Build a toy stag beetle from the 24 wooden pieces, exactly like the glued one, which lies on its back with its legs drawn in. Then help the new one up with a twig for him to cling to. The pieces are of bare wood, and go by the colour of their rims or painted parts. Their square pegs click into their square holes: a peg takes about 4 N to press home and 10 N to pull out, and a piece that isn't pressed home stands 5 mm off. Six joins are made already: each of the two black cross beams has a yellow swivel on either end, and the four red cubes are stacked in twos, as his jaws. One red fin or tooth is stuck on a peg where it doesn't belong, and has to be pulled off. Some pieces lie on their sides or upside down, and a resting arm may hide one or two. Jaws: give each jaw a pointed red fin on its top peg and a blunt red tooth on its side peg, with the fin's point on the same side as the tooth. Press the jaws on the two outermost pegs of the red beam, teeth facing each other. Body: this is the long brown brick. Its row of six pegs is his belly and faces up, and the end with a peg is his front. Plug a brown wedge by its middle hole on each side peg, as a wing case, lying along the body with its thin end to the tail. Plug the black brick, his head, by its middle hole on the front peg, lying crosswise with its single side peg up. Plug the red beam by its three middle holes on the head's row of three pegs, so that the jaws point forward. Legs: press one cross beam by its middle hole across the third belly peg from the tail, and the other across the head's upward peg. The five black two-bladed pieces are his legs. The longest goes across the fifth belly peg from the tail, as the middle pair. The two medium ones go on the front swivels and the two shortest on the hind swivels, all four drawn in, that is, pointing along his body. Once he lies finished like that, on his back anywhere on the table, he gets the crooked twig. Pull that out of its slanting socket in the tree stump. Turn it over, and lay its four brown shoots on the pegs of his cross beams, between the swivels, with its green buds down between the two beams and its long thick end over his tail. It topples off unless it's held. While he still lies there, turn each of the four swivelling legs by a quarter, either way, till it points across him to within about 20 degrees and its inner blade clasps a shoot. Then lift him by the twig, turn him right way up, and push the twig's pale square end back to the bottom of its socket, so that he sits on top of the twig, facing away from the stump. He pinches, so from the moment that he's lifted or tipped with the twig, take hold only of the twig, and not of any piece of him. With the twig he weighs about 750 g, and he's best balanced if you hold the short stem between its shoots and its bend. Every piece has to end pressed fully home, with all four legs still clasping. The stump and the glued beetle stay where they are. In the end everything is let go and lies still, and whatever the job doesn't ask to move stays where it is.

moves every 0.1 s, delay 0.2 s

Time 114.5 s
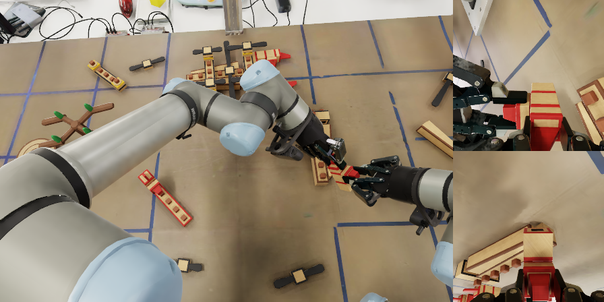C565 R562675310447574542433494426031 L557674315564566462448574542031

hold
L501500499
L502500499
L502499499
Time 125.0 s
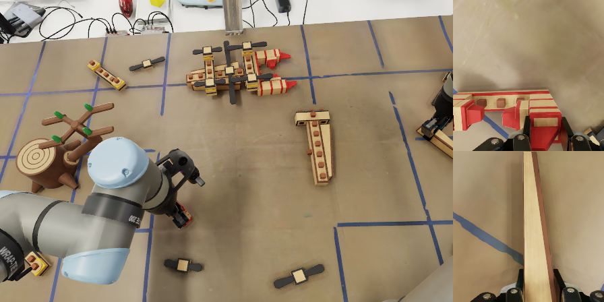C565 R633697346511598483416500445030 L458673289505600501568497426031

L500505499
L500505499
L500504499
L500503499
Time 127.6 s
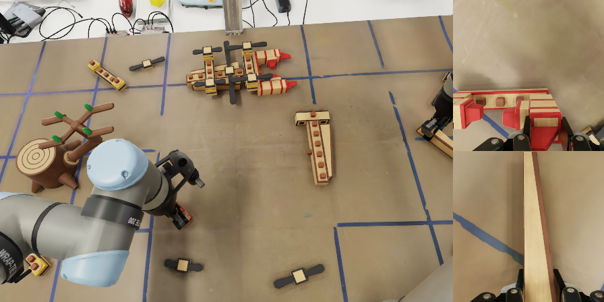C565 R633697346511598483416500445030 L458672288505600501568497426031

L500503501501499500490
L500505501
L500506501
L500507500
L500506499
L500506499
L500505499
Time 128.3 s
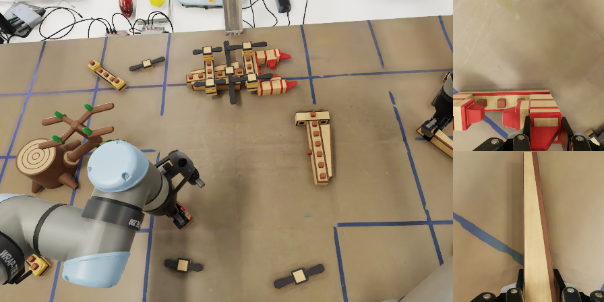C565 R633697346511598483416500445030 L458673289505600502568498427031

L500505499
L500504499
L500503499
L500503499
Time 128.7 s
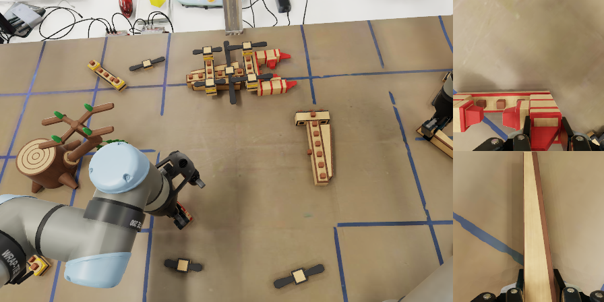C565 R633697346511598483416500445030 L458674289505600502568498427031

L500502499
L500502499
L500502499
L500502499
L500500500
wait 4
L500496500
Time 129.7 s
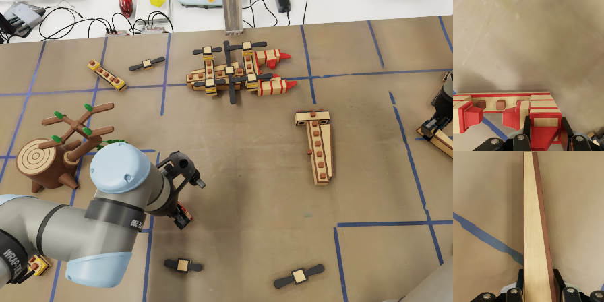C565 R633697346511598483416500445030 L458675288505600502568498427031

L499492499
L499492499
L499493499
L500495500
L500497500
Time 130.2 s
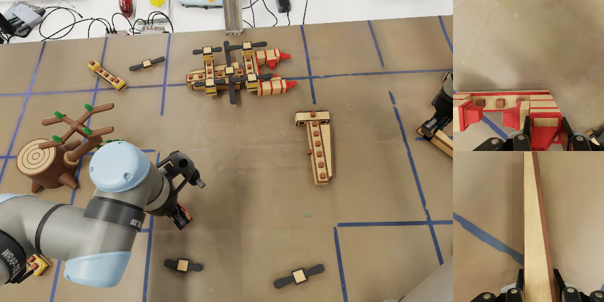C565 R633697346511598483416500445030 L458673288505600501568498427031

L500498500
hold
hold
hold
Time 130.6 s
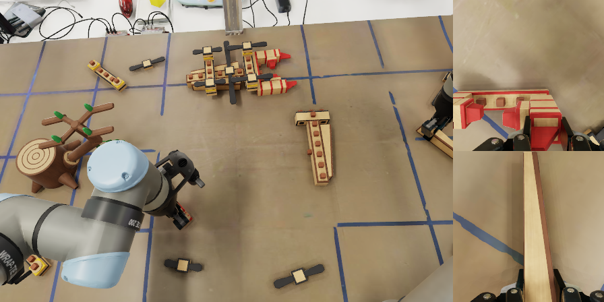C565 R633697346511598483416500445030 L458673288505600502568498427031

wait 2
L500503501501500500490
L500506501502499499490
L500507500
L500507500
L500506499
L500505499
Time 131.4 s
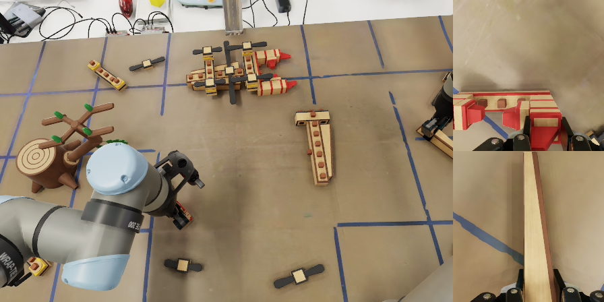C565 R633697346511598483416500445030 L458673288506600503569499427031

L500505499
L500505499
L500504499
L500503499
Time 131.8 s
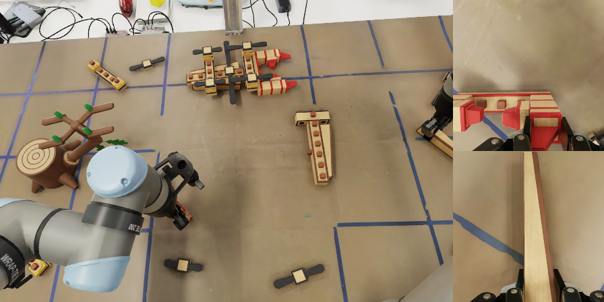C565 R633697346511598483416500445030 L458674289506600504569499427031

L500502499
L500502499
L500502499
L500502499
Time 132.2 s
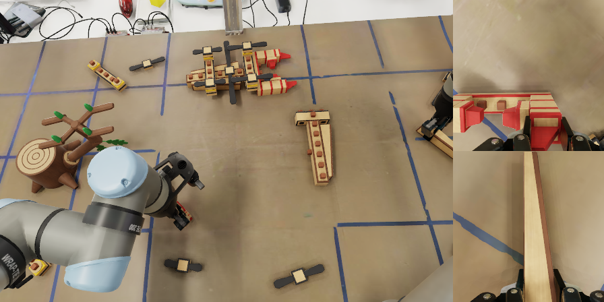C565 R633697346511598483416500445030 L458674289506600504569499427031

L500502498
L500502498
L500498498
L500493498
L499494498
L500494499
L500496500
L500497500
hold
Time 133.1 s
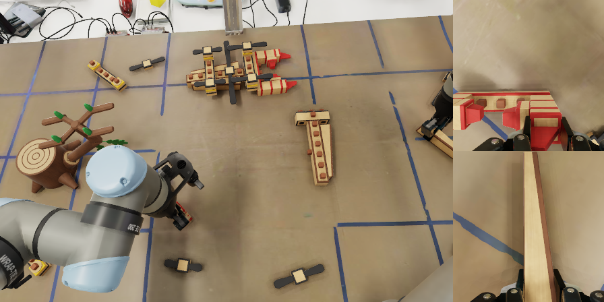C565 R633697346511598483416500445030 L458673288506600503569499427031

hold
hold
hold
hold
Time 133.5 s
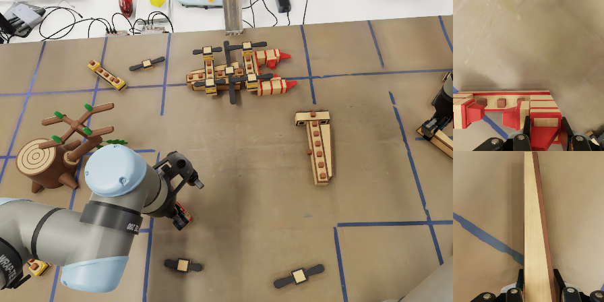C565 R633697346511598483416500445030 L458673288506600503569499427031

hold
L500503500
L500505500
L500505500
L500506500
L500506499
L500506499
L500506499
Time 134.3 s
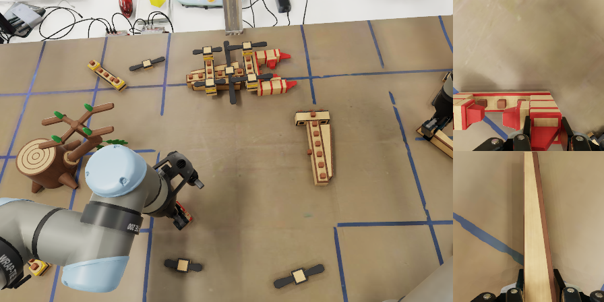C565 R633697346511598483416500445030 L458673288506600504569499428031

L500505499
L500504499
L500503499
L500503499
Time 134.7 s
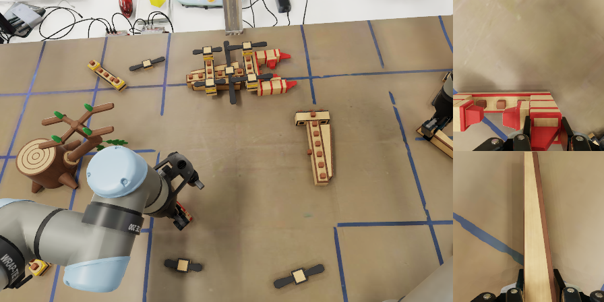C565 R633697346511598483416500445030 L458674288506600504569499428031

L500502499
L500502499
L500502499
L500500500
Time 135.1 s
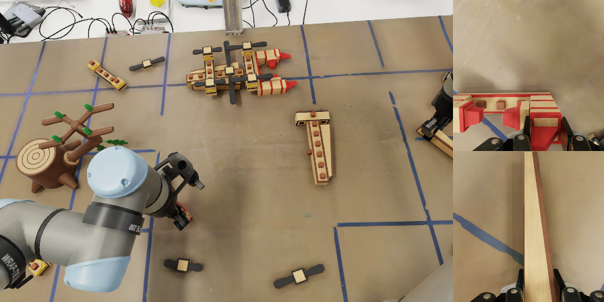C565 R633697346511598483416500445030 L458675289506600504569499428031

hold
hold
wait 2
L500494501
L500490500
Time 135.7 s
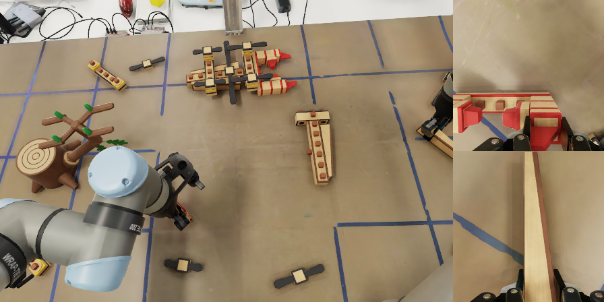C565 R633697346511598483416500445030 L458675288506600503569498428031

L500490500
L500492499
L500495499
L500497500
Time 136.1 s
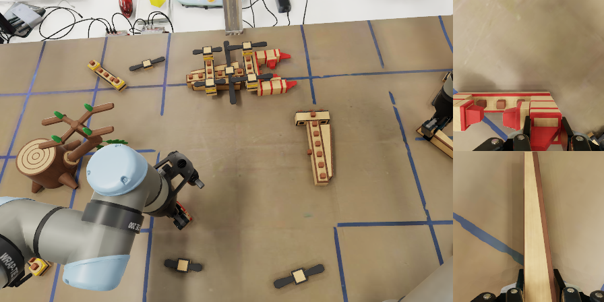C565 R633697346511598483416500445030 L458673288506600503569498428031

hold
hold
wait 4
L499503499502500499490
L499505498
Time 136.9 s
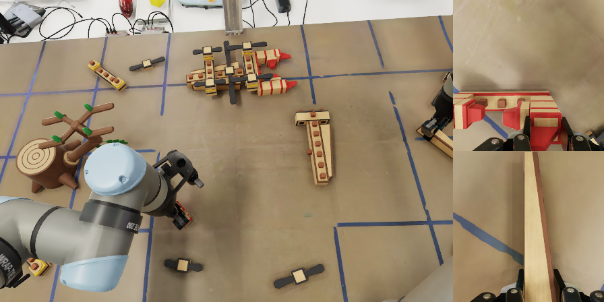C565 R633697346511598483416500445030 L458672289506600504569499428031

L499507498
L499507498
L499506499
L499505499
L499505499
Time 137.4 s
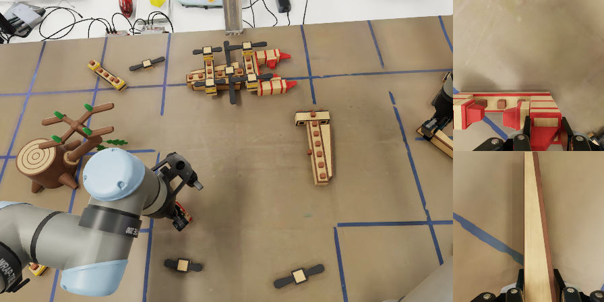C565 R633697346511598483416500445030 L458673288507600505569499428031

L500506499
L500505499
L500504499
L500503499
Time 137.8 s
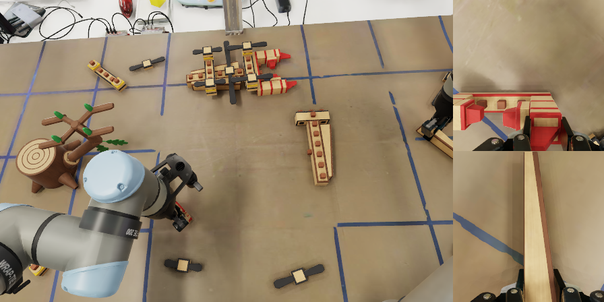C565 R633697346511598483416500445030 L457674288507600506569499428031

L500502499
hold
hold
L500502500
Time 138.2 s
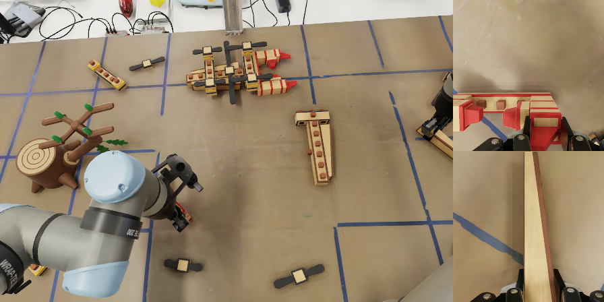C565 R633697346511598483416500445030 L458675288507600505569499428031

L500503500
L500504500
L500505500
L500506501
L500506501
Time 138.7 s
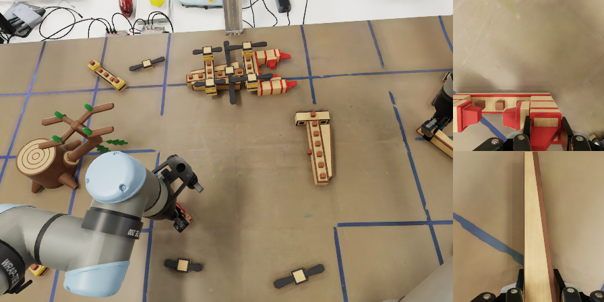C565 R633697346511598483416500445030 L458676288507600505569499428031

L500505500
L499503500
hold
hold
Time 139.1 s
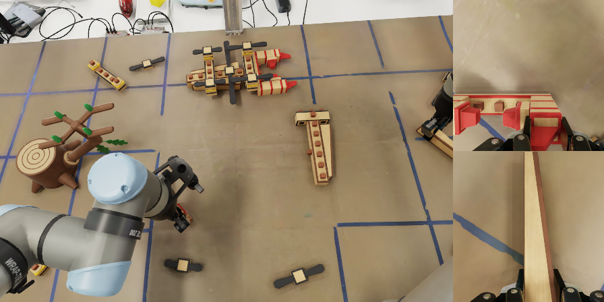C565 R633697346511598483416500445030 L458677288507600505569499427031

hold
L500500501
L500501500
L500501500
L500501500
L499501500
hold
R500491500 L499499500500500500514
R500483500 L499498500500500500510
R492471498501501502490 L499498499500500500510
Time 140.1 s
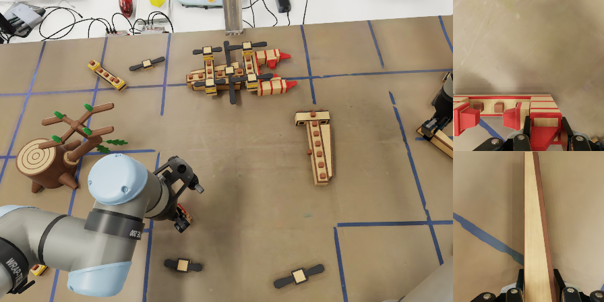C565 R633697346511598483416500445030 L458677288507600505569499427031

R485459498502503504490 L499498499500500500510
R459460491504509510490 L499490499500500500506
R437465485505514516490 L499482499
R416471479506520523490 L498463499500499499500
